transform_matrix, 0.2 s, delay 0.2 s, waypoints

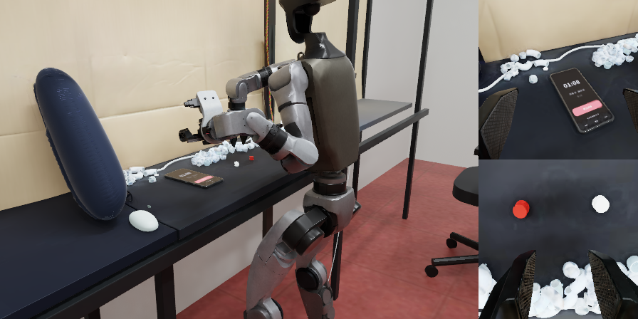R 279 -20 65, -1 -1 -100, 6 100 -1, 39. L 162 280 170, 89 -35 -29, -36 -93 2, 82. Camera -557 996 404, 61 -74 -29, -77 -63 -1
right matrix: -0.998 0.063 -0.011 0.279 0.063 0.998 -0.011 -0.020 0.010 -0.012 -1.000 0.065; gripper: 0.039
left matrix: 0.278 -0.363 0.889 0.162 -0.086 -0.931 -0.354 0.280 0.957 0.022 -0.290 0.170; gripper: 0.082

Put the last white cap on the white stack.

right matrix: -0.999 0.053 -0.004 0.280 0.053 0.999 -0.007 -0.019 0.003 -0.007 -1.000 0.066; gripper: 0.041
left matrix: 0.278 -0.363 0.889 0.162 -0.087 -0.931 -0.353 0.280 0.957 0.021 -0.290 0.170
